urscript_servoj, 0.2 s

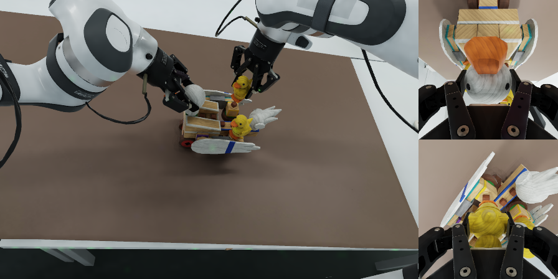R joints 12 6 6 -109 14 108 62, 511 -177 178, -18 19 -97, -76 -65 1, 49. L joints -14 2 -28 -124 -59 142 -87, 456 -46 187, 3 -71 -70, 100 4 0, 63. Camera 8 11 714, 52 -15 -84, -2 -99 16
servoj([0.2091, 0.1046, 0.0990, -1.8957, 0.2466, 1.8877, 1.0883]) # right
rq_move(113) # right
servoj([-0.2483, 0.0326, -0.4851, -2.1724, -1.0345, 2.4870, -1.5112]) # left
rq_move(73) # left

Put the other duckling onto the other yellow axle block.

servoj([0.2167, 0.1043, 0.1026, -1.9486, 0.2510, 1.9664, 1.1148]) # right
rq_move(229) # right
servoj([-0.2476, 0.0562, -0.4835, -2.1691, -1.0243, 2.4961, -1.5064]) # left
rq_move(190) # left
